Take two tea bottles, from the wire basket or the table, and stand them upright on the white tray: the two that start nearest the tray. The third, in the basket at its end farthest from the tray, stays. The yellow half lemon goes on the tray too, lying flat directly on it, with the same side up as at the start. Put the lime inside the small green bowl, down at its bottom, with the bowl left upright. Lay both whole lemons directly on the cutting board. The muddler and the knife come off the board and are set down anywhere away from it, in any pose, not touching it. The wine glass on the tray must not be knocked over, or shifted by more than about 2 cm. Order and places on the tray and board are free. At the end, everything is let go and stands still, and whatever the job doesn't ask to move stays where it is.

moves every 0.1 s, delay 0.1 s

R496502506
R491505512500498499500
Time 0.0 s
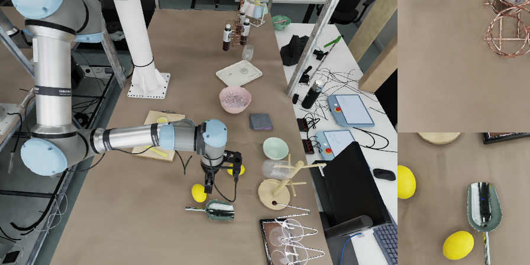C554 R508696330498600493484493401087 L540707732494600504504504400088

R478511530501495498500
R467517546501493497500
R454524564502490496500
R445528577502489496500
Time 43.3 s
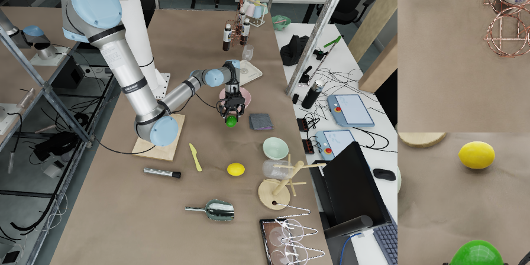C554 R548729429503591458400499490062 L540707732494600504504504400088

R613480471502496500490
R613479471502496499490
R608480473501497499490
R602481474501497499490
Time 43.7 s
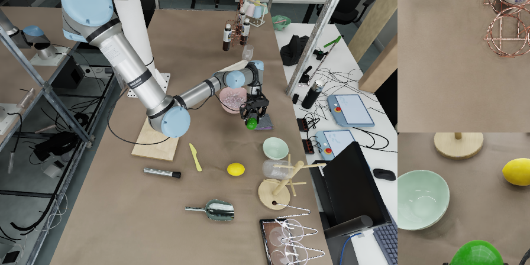C554 R578725421505591459401500487062 L540707732494600504504504400088

R583484479
R565486483
R543490489
R526493494
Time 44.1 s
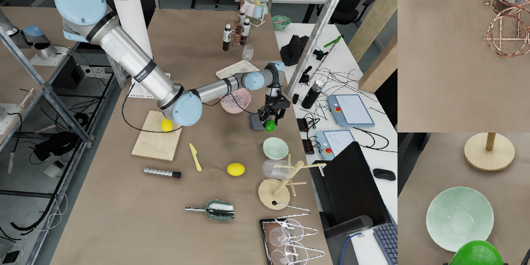C554 R595722416506591460401500485062 L540707732494600504504504400088

R514495497
R508496499
R504496500
R503497500
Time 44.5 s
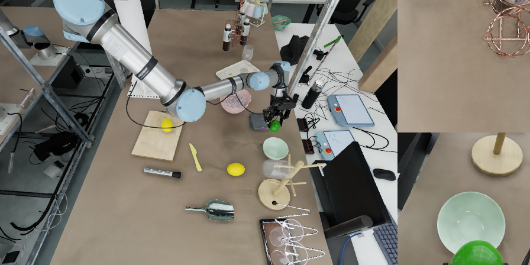C554 R599721414506591460401500485062 L540707732494600504504504400088

R501498500
hold
hold
hold
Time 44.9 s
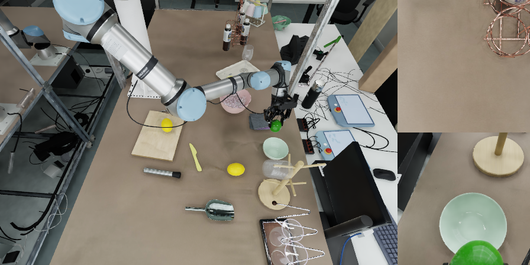C554 R600720414507591460401500485062 L540707732494600504504504400088

hold
R500503493
R501507485
R504515466
R507522448
R508534441
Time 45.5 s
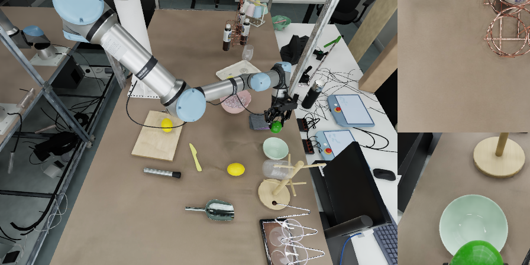C554 R601722410507591460401501485062 L540707732494600504504504400088

R508544440
R506553453
R504560465
R502559477
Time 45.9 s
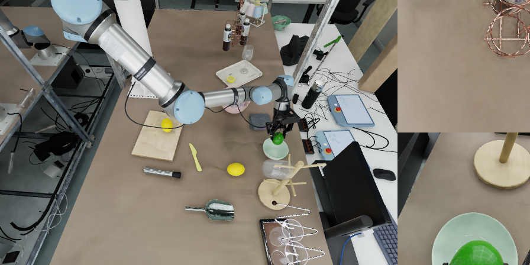C554 R602732397507591460401500485062 L540707732494600504504504400088

R501556488
R500546496
R499538498
R499526500
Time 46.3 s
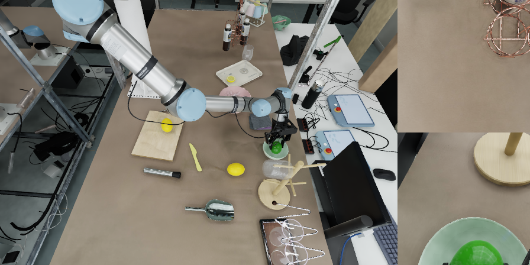C554 R603745393506591460401501485062 L540707732494600504504504400088

R499517501
R499510501500499501514
R499506501500499501512
R499504502500499501512
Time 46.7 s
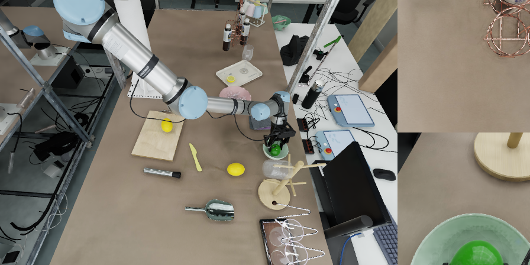C554 R603748393506591460401500485062 L540707732494600504504504400088

R499502502500499500512
R500501502500499500506
hold
hold
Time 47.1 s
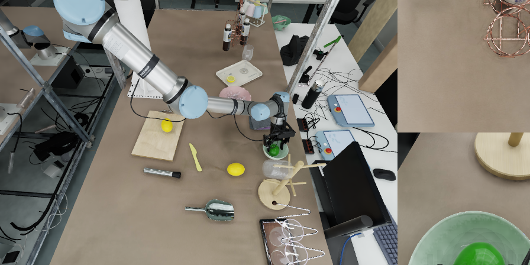C554 R603749394506591460401500484074 L540707732494600504504504400088

hold
hold
hold
R499500498
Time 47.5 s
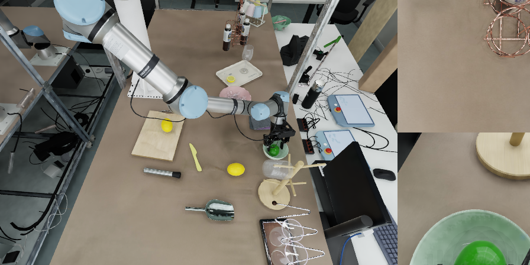C554 R603749394507591460401500484074 L540707732494600504504504400088

R499501498
R499500498
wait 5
R500492501
R500483502
R498462504
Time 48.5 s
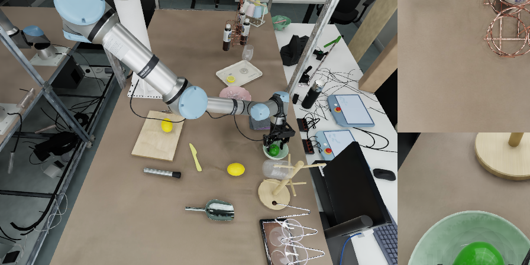C554 R602748394507591460401500484074 L540707732494600504504504400088

R496443505
R484441501499494499500
R472443497499488499500
R449462486497476497500
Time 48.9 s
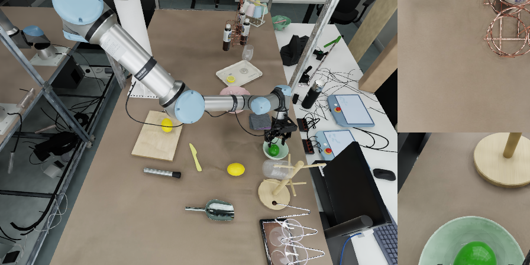C554 R601738395507591460402500483074 L540707732494600504504504400088

R429479477496466496500
R412494469495458495506
R399506466494453494506
R393510464494450493509
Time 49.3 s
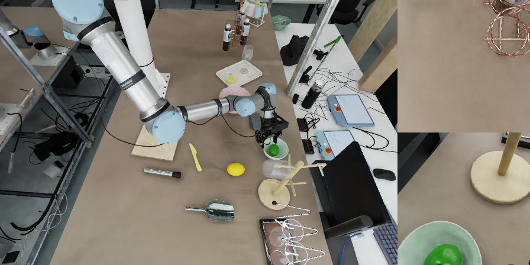C554 R584732389522589461411502455074 L540707732494600504504504400088

R389512463494448493509
R388513463494447493505
R387513462494447493505
R391513464494449493500
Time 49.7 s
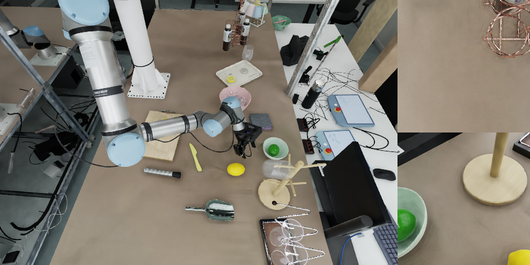C554 R557736380542586471438503422083 L540707732494600504504504400088

R396512466494451493500
R415509472495460495500
R432506479496469496500
R455503486497479497500
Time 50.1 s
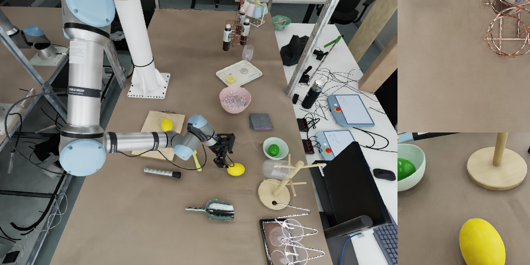C554 R536739373553583483468502405085 L540707732494600504504504400088

R473502493499488498500
R486501497499493499500
R493501498500497499500
R497502499
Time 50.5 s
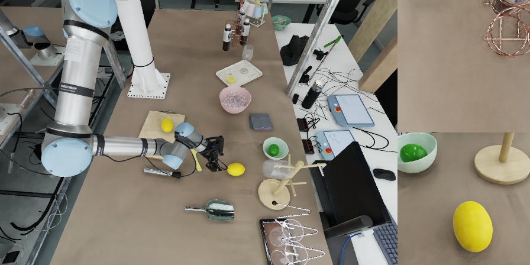C554 R528739371557581490481500402085 L540707732494600504504504400088

R498502499
hold
hold
hold
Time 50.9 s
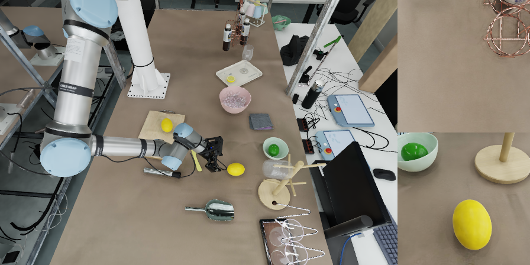C554 R527739370557581490482501402085 L540707732494600504504504400088

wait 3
R509499500
R518499498
R537503496
R552508493499501501500
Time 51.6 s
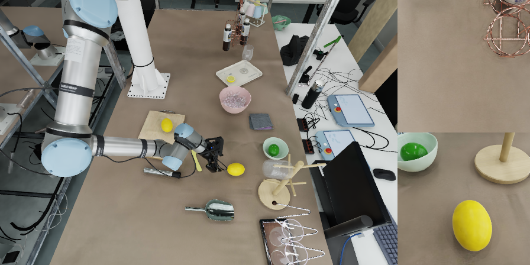C554 R528740370557581490482501402085 L540707732494600504504504400088

R552516493
R548522493
R538525495
R530525496
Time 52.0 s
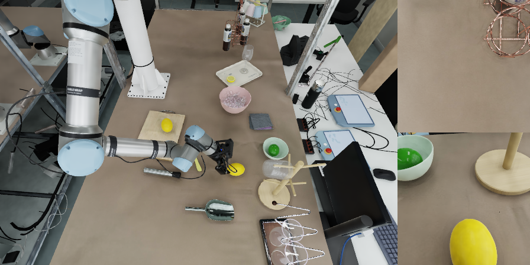C554 R541744368556582489481500402085 L540707732494600504504504400088

R523522497
R519520498
R513514499
R509509499
